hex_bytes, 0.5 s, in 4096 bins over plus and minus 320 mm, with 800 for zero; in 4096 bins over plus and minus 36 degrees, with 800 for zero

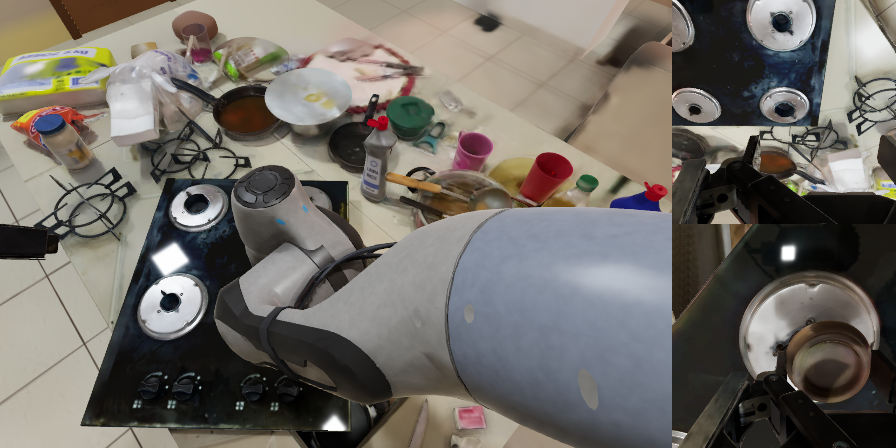R -81 655 251, -1 100 0, -72 -1 -69, 64. L -368 369 210, 4 89 46, -100 2 4, 88. Camera 764, 0 84 54, 100 0 0

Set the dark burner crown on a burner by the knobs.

8057F980080080080062A800800800800800800000
